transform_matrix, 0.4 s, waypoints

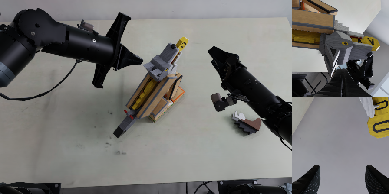R 347 -207 253, 86 49 -13, -10 42 90, 55. L 298 9 314, 21 -75 -62, 58 -41 70, 0. Camera 4 0 717, 44 -3 -90, -2 -100 2
right matrix: -0.494 -0.101 0.864 0.347 0.766 0.419 0.487 -0.207 -0.411 0.902 -0.130 0.253; gripper: 0.055
left matrix: 0.784 0.584 0.212 0.298 0.511 -0.414 -0.753 0.009 -0.352 0.699 -0.623 0.314; gripper: 0.000

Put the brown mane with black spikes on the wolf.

right matrix: -0.339 0.152 0.928 0.370 0.927 0.219 0.303 -0.255 -0.158 0.964 -0.215 0.240; gripper: 0.061
left matrix: 0.786 0.576 0.225 0.298 0.514 -0.406 -0.756 0.012 -0.344 0.710 -0.615 0.319
